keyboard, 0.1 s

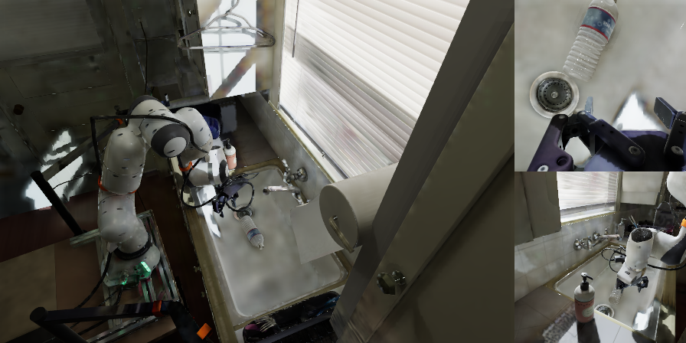R -139 1129 877, 15 96 -25, -62 -11 -78, 85. Camera 1091, 0 70 72, 100 0 0

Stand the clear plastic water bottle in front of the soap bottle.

> d18 f8 s15 i2 e5
